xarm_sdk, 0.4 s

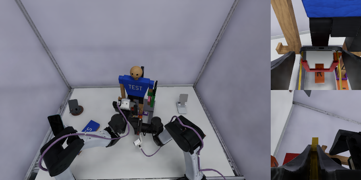R 339 20 129, 18 98 -3, -32 9 94, 12. L 407 14 218, 97 -23 13, -23 -97 1, 84. Camera -79 -18 836, 69 -1 -72, -2 -100 0
right.set_servo_cartesian([338.5, 20.2, 128.9, 91.9, 19.1, 170.2])
right.set_gripper_position(114)
left.set_servo_cartesian([406.9, 13.9, 217.5, 2.5, -82.7, 164.4])
left.set_gripper_position(792)

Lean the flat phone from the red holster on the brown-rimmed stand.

right.set_servo_cartesian([336.5, 21.1, 128.8, 91.9, 18.9, 170.9])
right.set_gripper_position(0)
left.set_servo_cartesian([407.4, 11.2, 216.7, -0.3, -82.9, 165.8])
left.set_gripper_position(788)
